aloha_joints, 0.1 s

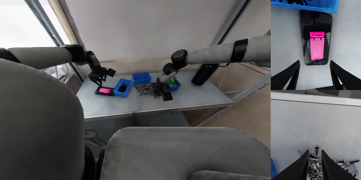R joints -89 43 -90 -101 -28 -46 -54, 393 -85 38, -1 0 -100, -18 98 0, 22. L joints -65 76 -60 -114 -3 18 -78, 463 290 90, 1 0 -100, -99 16 0, 54. Torso joints 529. Base. Camera 65 61 430, 69 0 -72, 0 -100 0
[-1.137, 1.327, -1.040, -1.986, -0.056, 0.314, -1.368, 0.60, -1.549, 0.749, -1.573, -1.762, -0.494, -0.805, -0.943, 0.24, 0.529, 0.000, 0.000, 0.000]

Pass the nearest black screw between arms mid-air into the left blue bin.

[-1.137, 1.327, -1.040, -1.986, -0.056, 0.314, -1.368, 0.61, -1.537, 0.749, -1.573, -1.762, -0.514, -0.790, -0.943, 0.26, 0.529, 0.000, 0.000, 0.000]
